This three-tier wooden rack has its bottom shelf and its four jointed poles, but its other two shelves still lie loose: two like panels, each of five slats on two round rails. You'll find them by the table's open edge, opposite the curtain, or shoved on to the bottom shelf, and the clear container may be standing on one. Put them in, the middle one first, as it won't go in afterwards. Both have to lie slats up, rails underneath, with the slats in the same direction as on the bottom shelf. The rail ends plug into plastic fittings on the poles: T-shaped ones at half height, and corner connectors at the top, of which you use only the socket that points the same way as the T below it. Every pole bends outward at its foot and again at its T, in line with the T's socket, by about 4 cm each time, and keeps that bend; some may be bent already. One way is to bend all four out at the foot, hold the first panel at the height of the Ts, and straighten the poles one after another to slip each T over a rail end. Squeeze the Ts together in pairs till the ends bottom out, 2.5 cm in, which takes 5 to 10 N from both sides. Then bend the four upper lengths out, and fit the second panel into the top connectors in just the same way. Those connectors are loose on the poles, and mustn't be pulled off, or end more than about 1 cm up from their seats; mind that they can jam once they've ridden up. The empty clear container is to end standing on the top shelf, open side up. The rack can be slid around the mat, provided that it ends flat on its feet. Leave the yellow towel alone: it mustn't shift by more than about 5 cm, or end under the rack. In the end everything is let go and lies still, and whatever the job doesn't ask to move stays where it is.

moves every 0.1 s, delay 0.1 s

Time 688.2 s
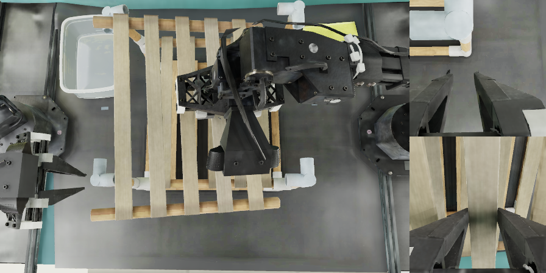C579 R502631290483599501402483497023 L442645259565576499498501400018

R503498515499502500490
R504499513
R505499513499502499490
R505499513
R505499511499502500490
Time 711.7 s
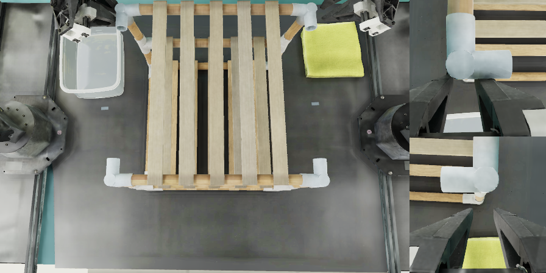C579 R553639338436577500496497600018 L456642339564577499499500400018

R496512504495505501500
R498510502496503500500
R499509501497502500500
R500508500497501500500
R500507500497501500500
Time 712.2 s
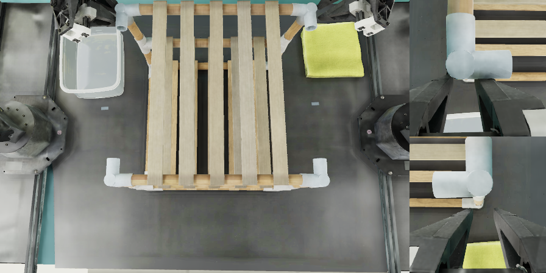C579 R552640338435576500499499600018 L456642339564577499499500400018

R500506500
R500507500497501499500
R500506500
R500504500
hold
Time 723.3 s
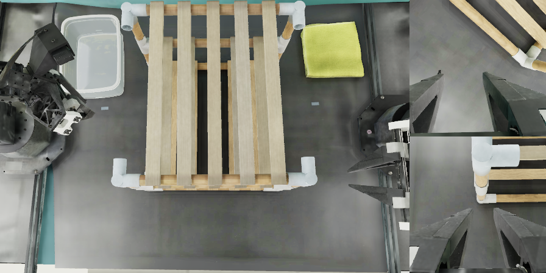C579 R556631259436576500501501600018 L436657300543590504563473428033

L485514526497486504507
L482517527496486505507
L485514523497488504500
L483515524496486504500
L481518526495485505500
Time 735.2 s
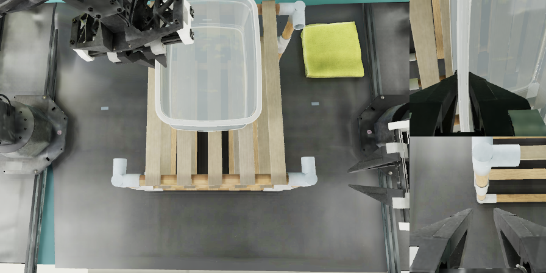C579 R555631258436576500501501600018 L483612299529596499596471500005

L505504496
L501505497
L500508497
L499507497
L497506497
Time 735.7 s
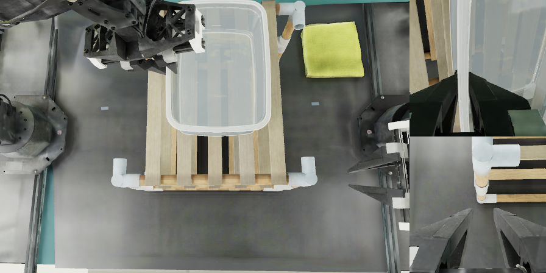C579 R555631258436576500501501600018 L485614298530595499595470500005

L496507496
L495503497
L495499497
L495497498
L495498498
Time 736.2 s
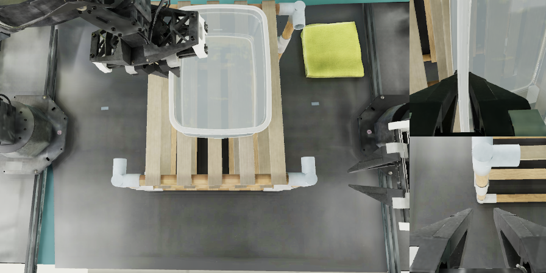C579 R555631258436576500501501600018 L486617298529596499596471500005

L494497498
L494498498
L496498497
L497498498
L498498499
hold
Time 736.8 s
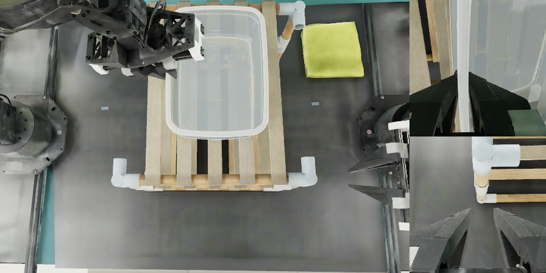C579 R555631258436576500501501600018 L485616298530595500595470500005

hold
hold
hold
L500501500500500500514
hold
L501500500500500500513
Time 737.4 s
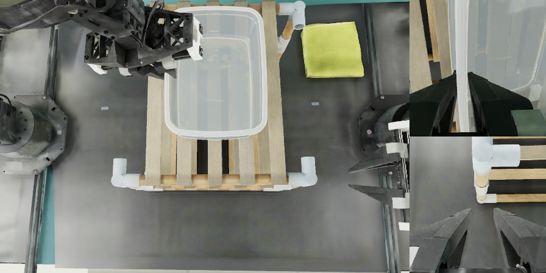C579 R555631258436576500501501600018 L484616298530595500595470500016

hold
hold
hold
hold
hold
L500498500500500500515
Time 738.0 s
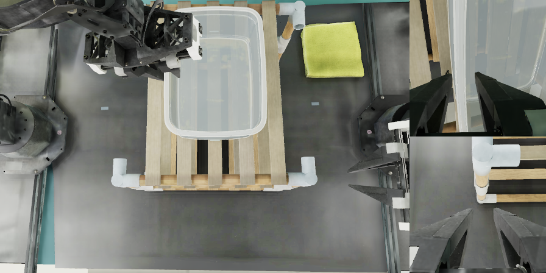C579 R555631258436576500501501600018 L484616298530595500595470500019

L500497500500500500515
L496486500500500500514
L494475500500500500507
L493474500
L493477500
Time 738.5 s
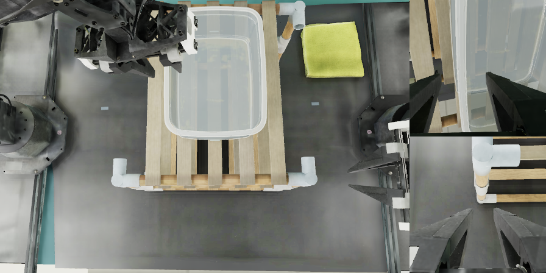C579 R555631258436576500501501600018 L483611298530595500595470499039

L497487500
L499494500
hold
hold
hold
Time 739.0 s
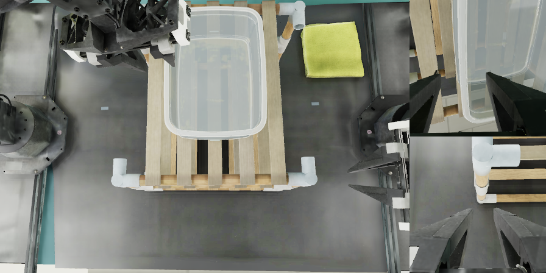C579 R555631258436576500501501600018 L481606297530595500595470499039

hold
hold
hold
hold
hold
hold
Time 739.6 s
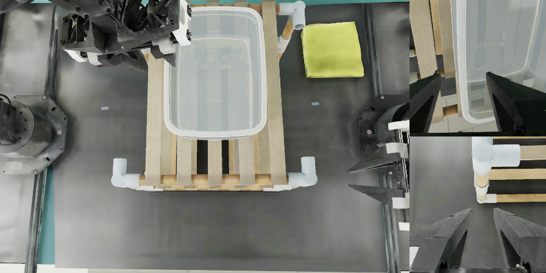C579 R555631258436576500501501600018 L481606297530595500595470499039

hold
hold
hold
hold
hold
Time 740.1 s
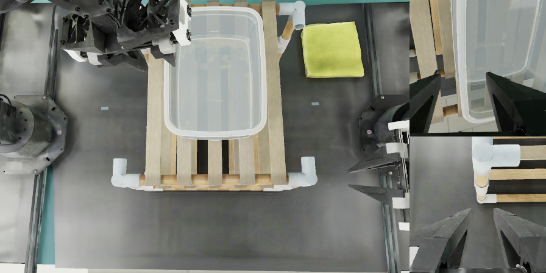C579 R555631258436576500501501600018 L481606297530595500595470499039

done
